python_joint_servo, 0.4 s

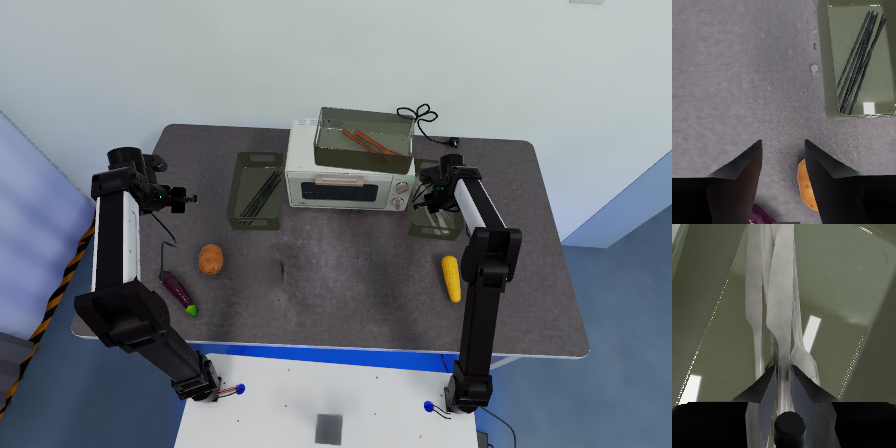R joints 1 137 118 -53 0 -18, 537 -294 37, 30 1 -95, 30 -95 9, 11. L joints 20 98 96 -61 10 19, 398 418 205, 47 -1 -88, 0 -100 0, 35. Camera -90 8 939, 52 0 -85, 4 -100 2
right.servo_j([0.023, 2.391, 2.055, -0.919, 0.007, -0.306])
right.gripper.move(0.011)
left.servo_j([0.354, 1.717, 1.680, -1.059, 0.168, 0.323])
left.gripper.move(0.035)

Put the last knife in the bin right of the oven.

right.servo_j([0.025, 2.364, 1.978, -0.821, 0.015, -0.284])
right.gripper.move(0.000)
